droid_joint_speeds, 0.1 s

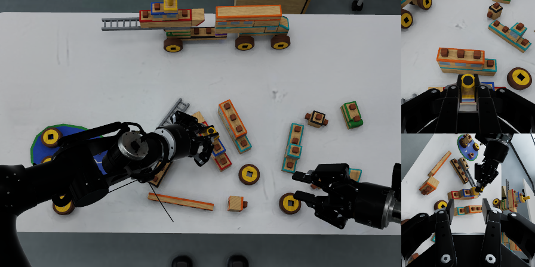R joints 69 -83 -17 116 8 31 -3, 269 -172 218, 32 81 -49, 69 16 70, 46. L joints -74 22 6 -85 -87 18 -4, 409 -3 107, 35 -62 -70, -87 -50 1, 18. Camera 166 21 1005, 26 0 -97, -1 -100 0

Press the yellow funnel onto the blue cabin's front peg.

[0.00, 0.00, 0.00, 0.00, 0.00, 0.00, 0.00, 0.48, 0.01, -0.01, 0.01, 0.02, 0.01, -0.01, 0.01, 1.00]
